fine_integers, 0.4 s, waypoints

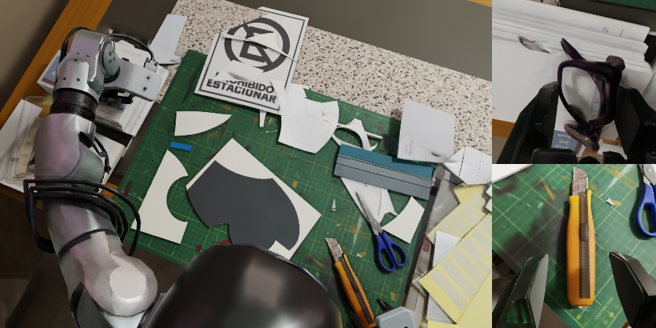R 142 -181 54, 46 52 -72, 74 -67 -1, 47. L 284 408 78, 5 14 -99, -97 -23 -8, 39. Camera 98 30 718, 26 14 -96, 47 -88 0
14170,-18146,5372,-24278,-10732,-9767,4717,28354,40769,7768,-23629,18487,730,3910

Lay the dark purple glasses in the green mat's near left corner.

14181,-18125,5390,-24277,-10727,-9760,4696,27827,40621,8931,-23634,18491,736,0
